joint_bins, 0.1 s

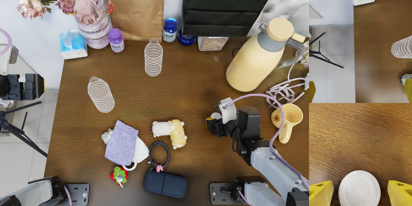R joints 3 67 15 4 -12 -14, 273 -260 30, 65 25 -72, 36 -93 0, 60. L joints 12 76 97 -82 6 11, 274 350 303, 48 -1 -88, -1 -100 0, 94. Camera 1 1 852, 37 -2 -93, -1 -100 2

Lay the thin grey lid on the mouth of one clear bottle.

127 128 128 128 127 127 149 128 128 128 128 128 128 255
